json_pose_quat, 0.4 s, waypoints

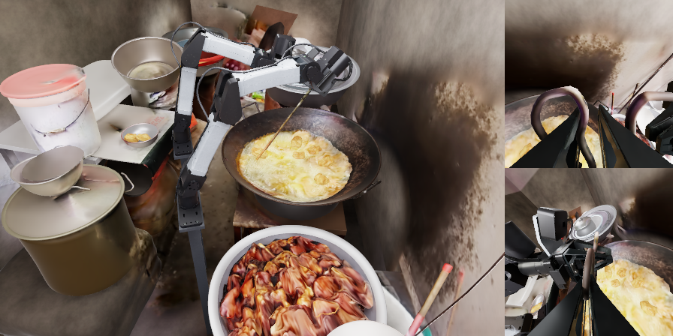R 486 1 465, 29 89 -36, 75 -44 -49, 7. L 534 44 433, 80 -55 -24, -45 -82 36, 24. Camera 33 -1008 948, 17 76 -63, 98 -22 0
{"right": {"position": [0.486, 0.001, 0.465], "rotation": [0.447, -0.773, -0.284, -0.350], "gripper": 0.007}, "left": {"position": [0.534, 0.044, 0.433], "rotation": [0.291, 0.782, -0.084, 0.545], "gripper": 0.024}}

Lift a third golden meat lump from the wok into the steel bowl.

{"right": {"position": [0.483, 0.018, 0.471], "rotation": [0.451, -0.777, -0.270, -0.347], "gripper": 0.000}, "left": {"position": [0.529, 0.063, 0.447], "rotation": [0.286, 0.785, -0.089, 0.542], "gripper": 0.023}}
